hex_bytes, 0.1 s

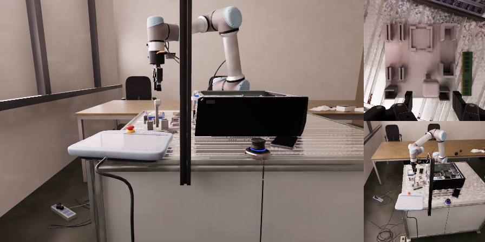R -118 59 1078, 0 100 0, 28 0 -96, 58. Camera 255, 0 20 98, 100 0 0

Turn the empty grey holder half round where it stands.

80080080080080080055C
